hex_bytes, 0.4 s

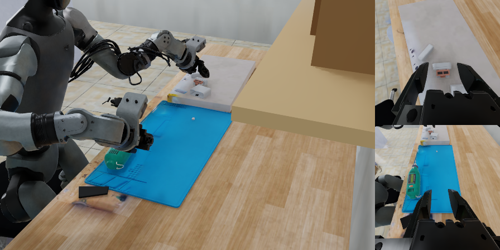R -96 510 791, 28 59 76, 93 2 -36, 32. L 44 579 1307, 48 70 54, 76 -3 -65, 58. Camera 648, 0 51 86, 100 0 0

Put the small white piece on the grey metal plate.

8008008008008008009A57009006D247A7F4B469A7
